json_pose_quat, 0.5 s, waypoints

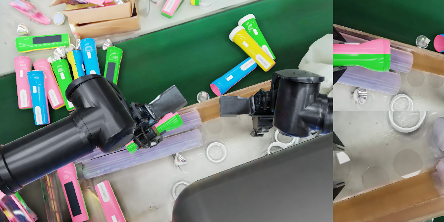R 283 -248 33, 1 0 -100, 94 -34 0, 48. L 335 42 96, 6 -26 -96, -97 -23 1, 31. Camera 137 71 916, 28 -10 -95, -32 -95 0
{"right": {"position": [0.283, -0.248, 0.033], "rotation": [0.001, 0.819, 0.573, 0.003], "gripper": 0.048}, "left": {"position": [0.335, 0.042, 0.096], "rotation": [0.086, 0.779, -0.613, 0.105], "gripper": 0.031}}

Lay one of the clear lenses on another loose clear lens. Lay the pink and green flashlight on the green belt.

{"right": {"position": [0.289, -0.241, 0.033], "gripper": 0.043}, "left": {"position": [0.393, 0.021, 0.096], "rotation": [0.083, 0.748, -0.650, 0.102], "gripper": 0.027}}
